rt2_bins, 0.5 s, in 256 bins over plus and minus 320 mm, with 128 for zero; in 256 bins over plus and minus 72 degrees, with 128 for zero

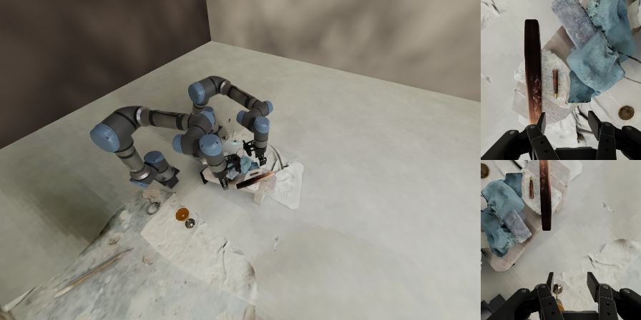R 588 -283 510, 6 7 -100, 77 -64 0, 53. L 649 3 411, 3 3 -100, -77 64 0, 66. Camera 865 -590 1245, -31 52 -80, 86 51 0

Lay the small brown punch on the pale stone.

1 128 128 128 128 128 128 101 128 128 128 128 128 128 63
